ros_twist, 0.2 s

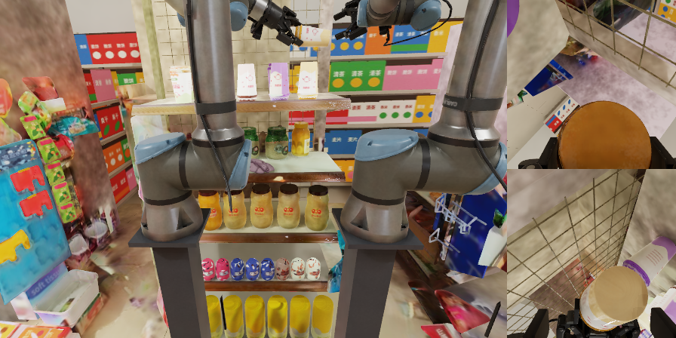R 528 -242 241, 44 84 -32, -64 4 -77, 87. L 537 -125 221, 34 -83 -45, 67 -13 73, 76. Camera -565 2 112, 93 6 -36, 5 -100 -3

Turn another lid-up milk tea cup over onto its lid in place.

right_twist: {linear: {x: 0.000, y: 0.000, z: 0.000}, angular: {x: 0.00, y: 0.00, z: 0.00}}
right_gripper: {position: 0.088}
left_twist: {linear: {x: 0.001, y: 0.000, z: 0.032}, angular: {x: -0.37, y: 0.19, z: 0.14}}
left_gripper: {position: 0.035}
